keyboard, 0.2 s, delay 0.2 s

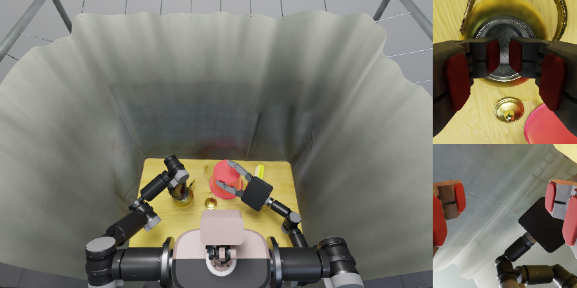R 34 1170 584, -81 0 59, -45 64 -62, 106. L -208 1362 532, 0 100 0, 26 0 97, 20. Camera 1445, 0 84 55, 100 0 0

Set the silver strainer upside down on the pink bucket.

L> r8 z23
